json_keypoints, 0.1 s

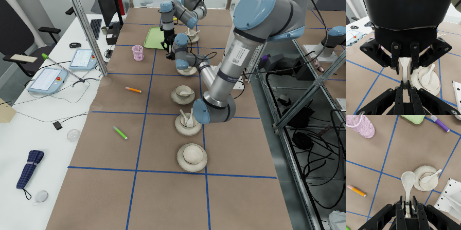R 439 -25 209, -10 16 -98, -94 -33 5, 34. L 424 11 185, 18 -53 -83, -94 -33 1, 16. Camera 385 1103 1016, 2 -57 -82, -100 -4 0
{"right": {"points": [450.9, -43.3, 326.9, 464.4, -15.8, 207.8, 413.2, -33.5, 210.2]}, "left": {"points": [402.0, 74.8, 284.4, 406.5, 4.9, 185.3, 440.8, 16.8, 185.0]}}

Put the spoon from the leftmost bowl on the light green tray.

{"right": {"points": [447.8, -39.7, 308.5, 458.8, -14.0, 189.1, 411.3, -30.4, 191.8]}, "left": {"points": [401.9, 75.1, 284.2, 414.0, 7.9, 184.9, 432.9, 14.5, 184.8]}}
